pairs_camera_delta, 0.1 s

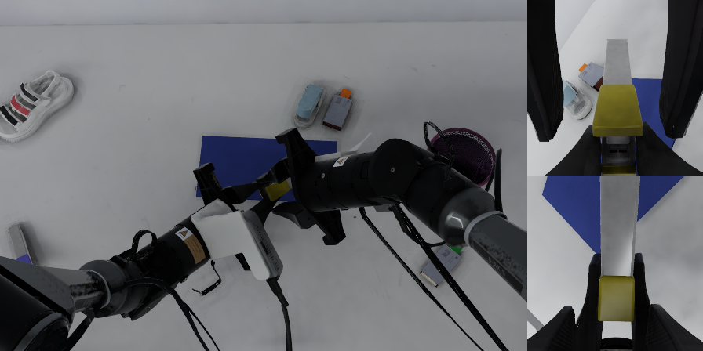R 14 21 835, -59 10 80, 42 89 20, 37. L 1 22 875, 69 -46 56, 44 88 18, 18. Camera 868, 0 -44 -90

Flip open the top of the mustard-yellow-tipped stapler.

R: position x=-3 y=+2 z=+8 rotation rx=-0.5 ry=+0.2 rz=+0.1 grip=+1 | L: position x=+0 y=+0 z=+0 grip=-14
